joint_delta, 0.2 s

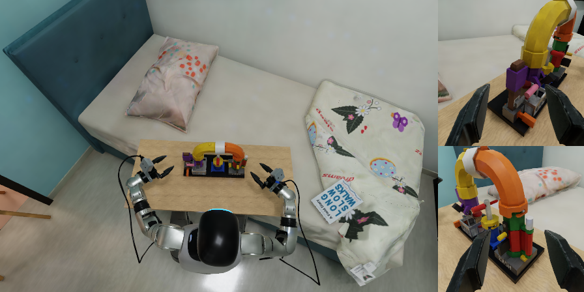R joints -8 -59 -14 -5 53 18 48, 320 -176 269, 69 73 -1, 72 -69 -6, 59. L joints -18 27 31 19 -23 8 -77, 329 221 264, 67 -74 0, -74 -67 0, 60. Camera -105 -14 1226, 48 1 -87, 6 -100 2

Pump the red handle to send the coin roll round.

R406487530710444413659501 L500500500500500500500499
